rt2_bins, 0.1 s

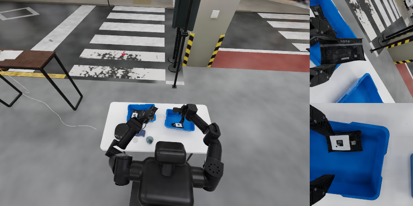R 612 -181 108, 8 8 -99, 100 5 9, 97. L 597 144 164, 75 -19 -63, -45 -85 -27, 60. Camera -122 71 1285, 62 2 -79, 8 -100 3

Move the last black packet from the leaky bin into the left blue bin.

0 128 128 128 128 128 128 24 136 133 121 121 135 148 207
